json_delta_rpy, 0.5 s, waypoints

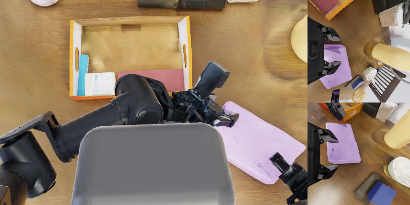R 123 -329 101, 41 7 -91, -68 -64 -36, 77. L 280 -193 97, 19 -65 -73, -72 -61 35, 73. Camera 85 -6 1082, 21 -1 -98, -2 -100 0

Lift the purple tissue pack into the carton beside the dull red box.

{"right": {"position": {"x": 1.6, "y": 0.8, "z": -1.6}, "rotation": {"roll": 0.0, "pitch": 0.2, "yaw": -0.6}, "grip": 0.71}, "left": {"position": {"x": -7.6, "y": -14.6, "z": 0.0}, "rotation": {"roll": -1.5, "pitch": -0.5, "yaw": 3.1}, "grip": 0.69}}
